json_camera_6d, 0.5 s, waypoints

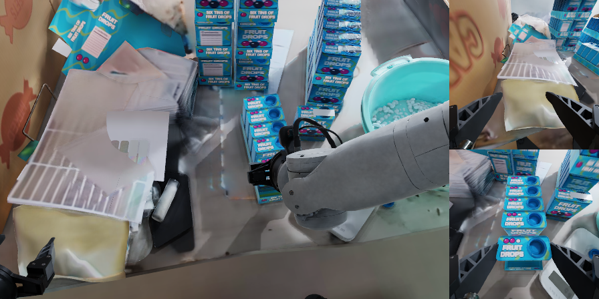R 106 37 796, -9 -9 99, 99 -14 8, 77. L -331 157 663, 7 -42 90, 100 6 -5, 82. Camera 794, 0 -50 -87
{"right": {"position": [0.106, 0.037, 0.796], "rotation": [-0.134, -0.986, -0.098, 0.987, -0.142, 0.081], "gripper": 0.077}, "left": {"position": [-0.331, 0.157, 0.663], "rotation": [0.037, -0.905, -0.425, 0.997, 0.065, -0.051], "gripper": 0.082}}

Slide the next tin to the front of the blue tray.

{"right": {"position": [0.107, 0.045, 0.789], "rotation": [-0.133, -0.986, -0.103, 0.986, -0.141, 0.083], "gripper": 0.058}, "left": {"position": [-0.331, 0.157, 0.663], "rotation": [0.037, -0.905, -0.425, 0.997, 0.065, -0.051], "gripper": 0.082}}
